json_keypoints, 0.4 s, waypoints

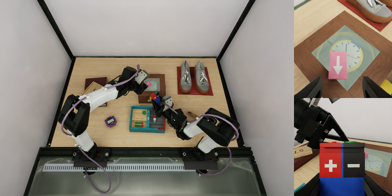R 274 -61 164, 82 57 -2, 57 -82 -10, 42. L 382 13 163, 52 -56 -65, -73 -69 1, 50. Camera -179 -1 961, 50 -1 -86, 0 -100 1
{"right": {"points": [175.1, -130.0, 166.8, 256.0, -36.0, 167.4, 291.1, -86.8, 161.3]}, "left": {"points": [320.1, 79.5, 241.1, 356.7, -11.3, 163.4, 407.6, 36.6, 162.9]}}

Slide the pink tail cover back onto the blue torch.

{"right": {"points": [175.1, -130.0, 166.8, 267.9, -53.2, 165.3, 279.2, -69.6, 163.4]}, "left": {"points": [329.6, 82.4, 228.2, 365.9, -7.8, 149.6, 416.7, 40.9, 148.7]}}
